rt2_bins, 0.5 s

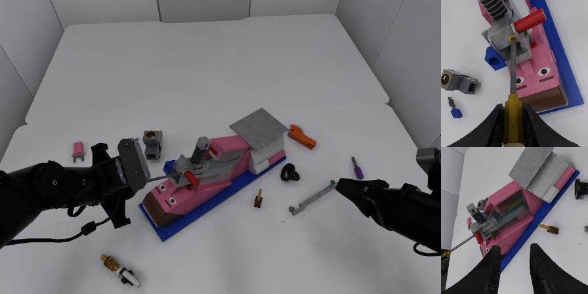R 249 -192 266, 75 46 -47, -3 -70 -72, 24. L 336 172 195, 52 -35 -78, -86 -27 -44, 14. Camera 7 37 688, 63 -5 -77, -8 -100 0

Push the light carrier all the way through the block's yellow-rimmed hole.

0 128 128 128 128 128 128 193 132 121 124 128 128 128 255
